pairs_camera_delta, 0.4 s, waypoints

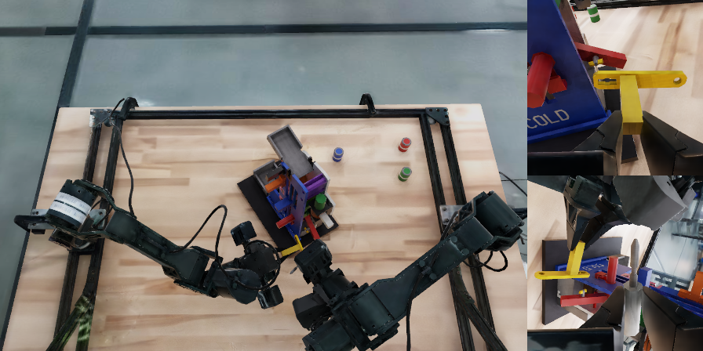R 85 169 843, -46 -34 82, -42 -73 -54, 11. L 42 178 973, 78 -22 58, 40 90 -20, 12. Camera 1041, -1 -43 -90

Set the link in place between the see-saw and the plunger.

R: grip=-11 | L: position x=+5 y=+0 z=+4 rotation rx=-6.6 ry=+5.2 rz=-9.1 grip=-12
